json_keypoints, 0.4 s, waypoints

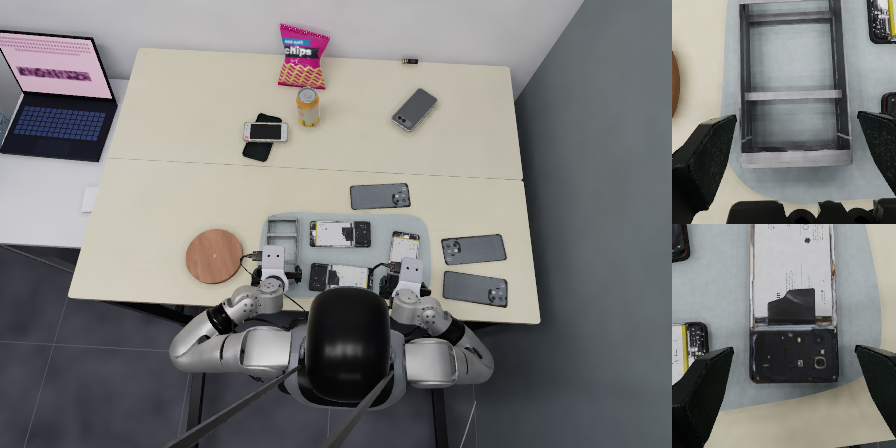R 193 -135 42, 57 -5 -82, -9 -100 0, 81. L 202 171 47, 57 4 -82, 6 -100 -1, 81. Camera -22 26 1009, 34 1 -94, 7 -100 1
{"right": {"points": [124.8, -128.1, 140.0, 197.9, -84.5, 41.6, 188.5, -184.6, 41.6]}, "left": {"points": [133.2, 165.5, 145.1, 205.0, 120.6, 46.3, 198.9, 221.0, 47.4]}}

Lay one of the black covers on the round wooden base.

{"right": {"points": [124.9, -128.1, 140.1, 198.0, -83.7, 41.8, 188.6, -185.1, 41.7]}, "left": {"points": [152.8, 152.9, 162.8, 213.1, 91.1, 65.2, 230.4, 191.4, 65.4]}}
